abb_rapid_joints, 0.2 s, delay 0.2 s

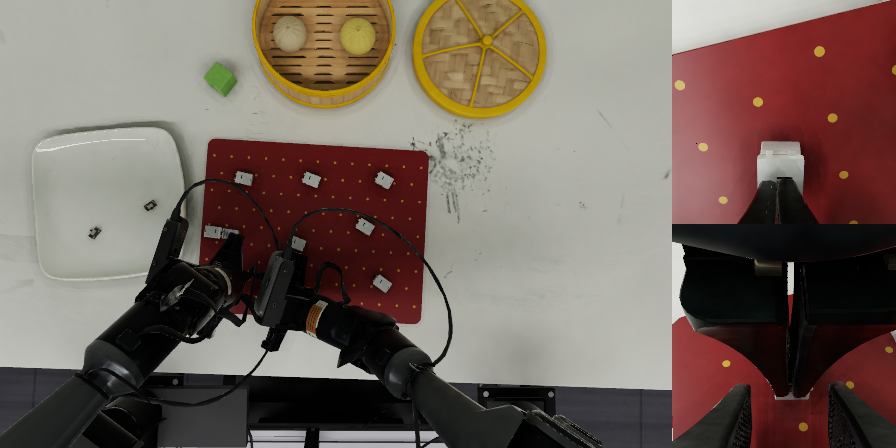R joints 58 118 -47 -21 -36 9, 201 132 29, 24 83 -51, 96 -27 1, 29. L joints -36 92 -45 0 47 -109, 208 158 30, -1 -1 -100, 96 -27 0, 0. Camera 267 6 696, 5 0 -100, 3 -100 1
T_ROB_R: MoveAbsJ [57.5,117.6,-47.3,-20.9,-36.3,8.6], vmax, fine, tool0;
T_ROB_R: g_MoveTo 29.3;
T_ROB_L: MoveAbsJ [-35.7,91.8,-44.7,0.0,46.6,-108.6], vmax, fine, tool0;
T_ROB_L: g_MoveTo 0.0;

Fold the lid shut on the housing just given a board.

T_ROB_R: MoveAbsJ [56.8,114.3,-45.0,-22.7,-35.4,10.1], vmax, fine, tool0;
T_ROB_R: g_MoveTo 29.5;
T_ROB_L: MoveAbsJ [-35.9,91.9,-43.8,0.7,45.1,-109.0], vmax, fine, tool0;
